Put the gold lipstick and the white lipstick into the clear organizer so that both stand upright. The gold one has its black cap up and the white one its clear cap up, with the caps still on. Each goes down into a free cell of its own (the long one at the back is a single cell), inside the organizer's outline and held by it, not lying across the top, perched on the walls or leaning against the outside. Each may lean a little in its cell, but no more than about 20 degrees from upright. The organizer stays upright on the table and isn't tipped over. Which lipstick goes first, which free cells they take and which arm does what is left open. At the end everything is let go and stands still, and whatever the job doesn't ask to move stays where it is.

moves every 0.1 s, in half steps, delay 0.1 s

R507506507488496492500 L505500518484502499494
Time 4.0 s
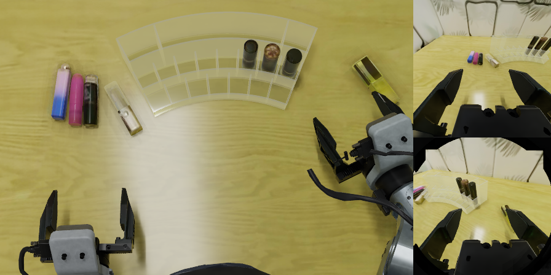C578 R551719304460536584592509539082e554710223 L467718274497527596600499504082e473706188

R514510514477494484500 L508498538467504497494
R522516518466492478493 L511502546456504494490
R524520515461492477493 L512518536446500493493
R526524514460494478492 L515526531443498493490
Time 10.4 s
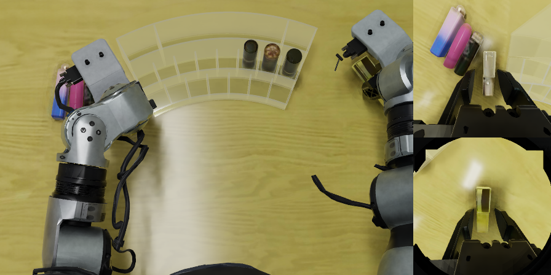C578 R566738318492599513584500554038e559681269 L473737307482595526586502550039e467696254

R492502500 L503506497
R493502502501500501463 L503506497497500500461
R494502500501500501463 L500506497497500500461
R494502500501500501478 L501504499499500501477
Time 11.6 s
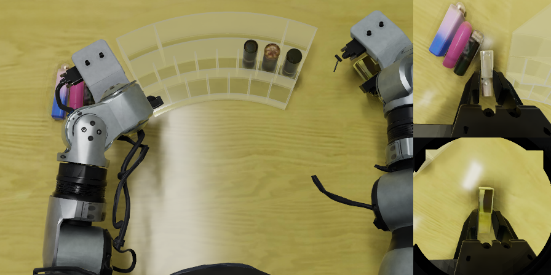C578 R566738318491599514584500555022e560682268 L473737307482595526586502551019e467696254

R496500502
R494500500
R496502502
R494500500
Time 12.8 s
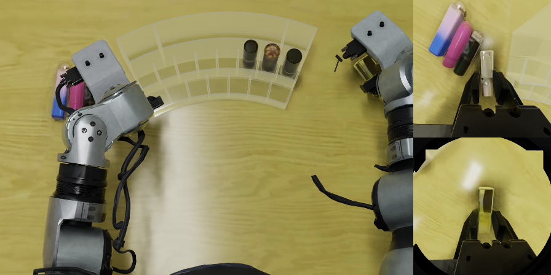C578 R566738318491599514584500554022e560682268 L473737307482595526586502551019e467696254

R493502502
R494502500
R492500500
R492500500
R494502500
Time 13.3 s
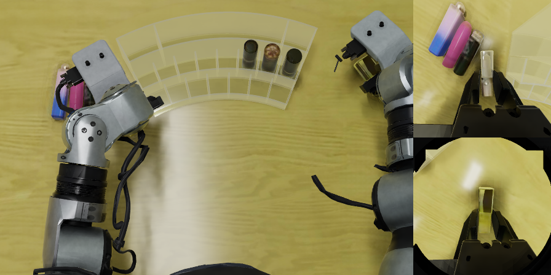C578 R566738318491599514584499554022e560682268 L473737307482595526586502551019e467696254

R496500502
R496502502
R494502500
R494500500
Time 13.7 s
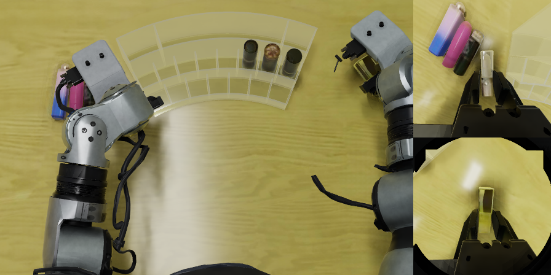C578 R566738318491599514584500554022e560682268 L473737307482595526586502551019e466696254

R493494502499496501490 L501486499500516500490
R494488500499492501490 L501468499500532500490
R496478499500486500490 L498458493506544500490
R497472497501482499490 L496450493510546498490
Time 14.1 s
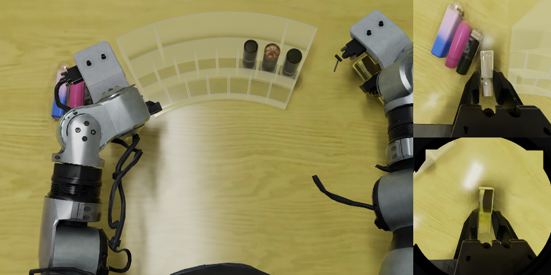C578 R566737318490599513582501557022e561682267 L472735306485595527593504537019e464696253

R495472487501480499490 L491454483517546497490
R495474479500482500490 L487460473518546495490
R494480469501486501490 L484462468521546495490
R493486463501490501490 L482458469524544495490
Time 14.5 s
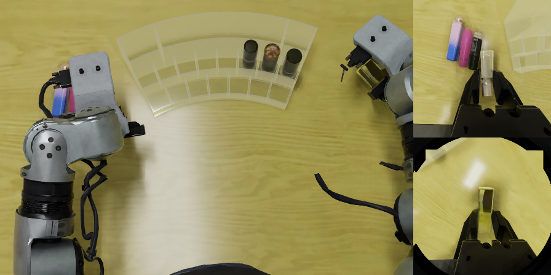C578 R566733314489599512576501564022e568684263 L469730300494593536599502512019e457697248

R493492458501492501490 L484460468525544494490
R493490458503492503490 L484460468525544494490
R495490456503494503490e543498461 L479462464523544497490
R495492456503494503490e541494462 L471464458521542498490e433472439
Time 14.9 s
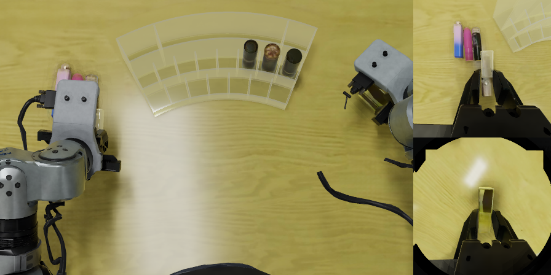C578 R567732305490599511574500568022e574686256 L466726293509588547599498485019e447697239

R492500459502494504490 L463472449517542500490
R491508461502492504490 L465476444516542501490
R495502479503496503490 L471478464514528502490
R497502492503496503490 L468484467509520505490e456438436
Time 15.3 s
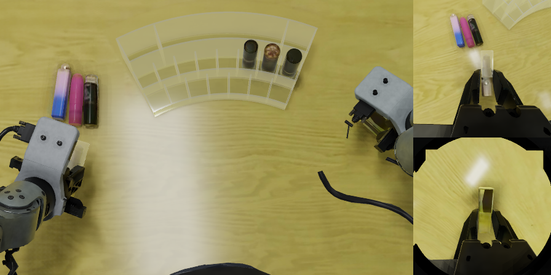C578 R567734297489599510571501571022e579686251 L458724281518586547593501463019e437691226

R498508496 L472494460501514501490e466438440
R501514493501496501490 L458504446496512507490
R498510496 L479496469501510501490
R494510500502496504490e506496497 L470498477499504507490
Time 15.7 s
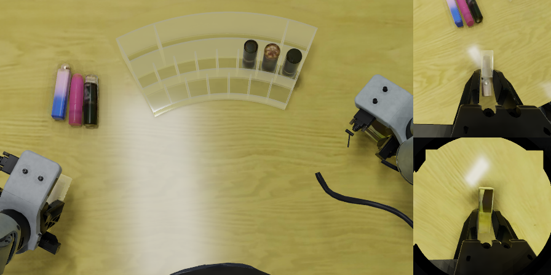C578 R567735296489599510569500572021e580687249 L453727271521589541590499456019e432682216

R496510502e503496500 L465508467492500512490
R496514499499496504490 L452520449482496516490
R499512501 L467510468490498513490
R499512499 L471520481496504510490
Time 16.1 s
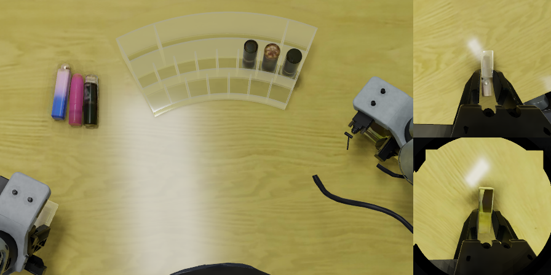C578 R567736297488599511567500574021e581687249 L448730263516593532590499457019e431679211

R497510497 L476532482496510510490
R497508497 L476534485496512510490
R497508497 L482526496499510507490
R499508499 L486520500502508504490
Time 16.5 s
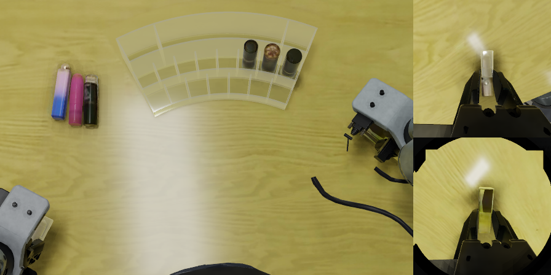C578 R567737297488599511567500574021e580687248 L446736260515595528587501451019e431678210

R497508497 L489510503
R499506499 L492502506
R496504499500500503516 L492502500500498503518
R497504500500500503516 L492502500500498503518
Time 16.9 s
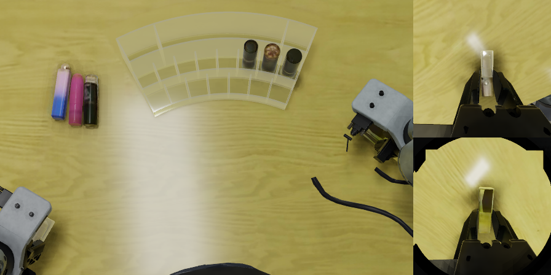C578 R567738297488599511567500574023e580687248 L446737260516595528586501449021e431678210

R497504500500500503513 L492500500500498503514
R497504497 L490496504
R497504497 L490496504
R497502497 L492496503
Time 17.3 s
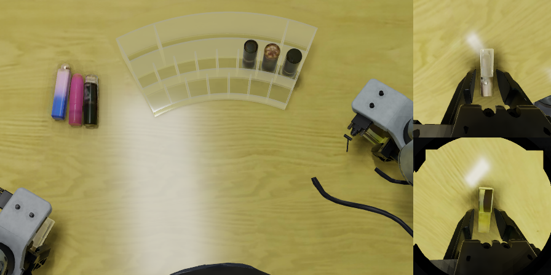C578 R567738297488599511566500575036e580687248 L446738260516595527586500449035e431678210

L492496503
R496496502491502495500 L493490507490500510500
R493490504486502486500 L496484507479500516500
R496490502480502478500 L499486501468500519500
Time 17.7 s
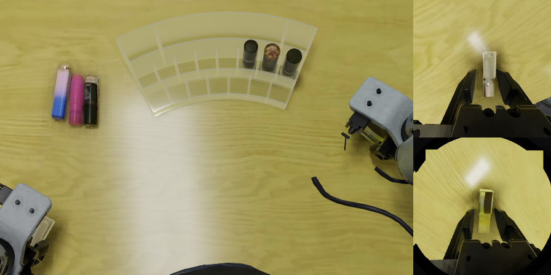C578 R565736298490599509566500575036e579686251 L446735264512596526586504448035e431679215

R503494494477504475500 L498496484459498519500
R504500493475504474505 L497500480455496521505
R500502494475504474505 L494500480457496522505
R501506496475504474500 L494504480458496521500
